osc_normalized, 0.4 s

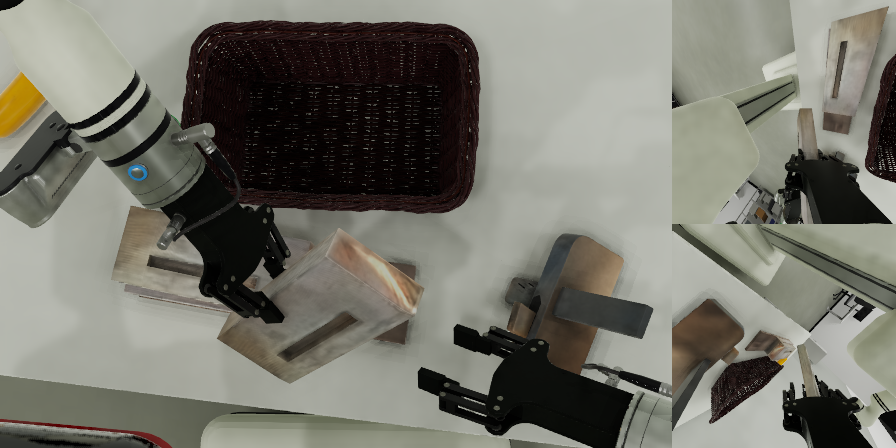R 161 -181 198, 32 90 -30, -63 44 64, 52. L 213 -35 214, -54 -39 -74, 84 -24 -48, 28. Camera 134 -200 850, 21 17 -96, 3 -98 -17

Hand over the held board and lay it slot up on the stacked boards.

[0.059, 0.221, 0.095, 0.045, -0.202, 0.336, -0.76, -0.019, 0.058, 0.042, 0.132, 0.074, -0.052, 1.00]
